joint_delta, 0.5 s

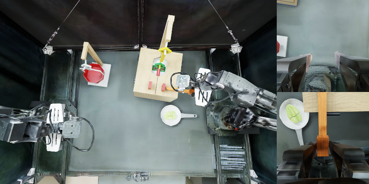R joints -30 -23 28 3 79 -19, 115 -239 217, 1 10 -100, 98 -18 -1, 21. L joints -13 -36 22 5 88 -13, -29 259 300, 2 -29 -96, -100 0 -2, 41. Camera -1 1 881, 17 2 -98, 0 -100 -2

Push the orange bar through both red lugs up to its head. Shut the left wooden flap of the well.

R513530474501493519488 L501516503486499496501
